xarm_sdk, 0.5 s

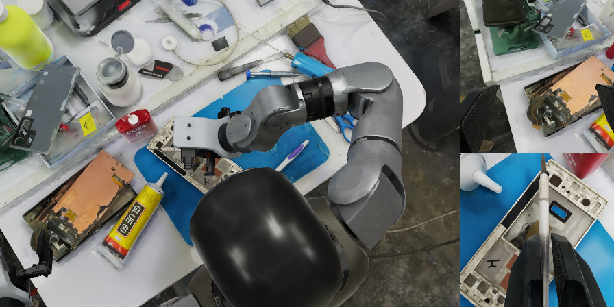R 228 -13 42, 32 48 -81, 82 -57 -1, 7. L 233 285 174, 76 -29 -59, -34 -94 2, 82. Camera 36 41 1007, 15 -10 -98, -55 -83 0
right.set_servo_cartesian([227.9, -13.0, 42.3, -179.0, -35.4, 54.8])
right.set_gripper_position(75)
left.set_servo_cartesian([232.6, 285.2, 173.6, 177.6, -53.9, -17.7])
left.set_gripper_position(850)

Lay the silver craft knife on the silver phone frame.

right.set_servo_cartesian([225.5, -7.3, 21.5, -179.2, -34.9, 54.8])
right.set_gripper_position(0)
left.set_servo_cartesian([232.6, 285.4, 173.7, 177.7, -53.9, -17.8])
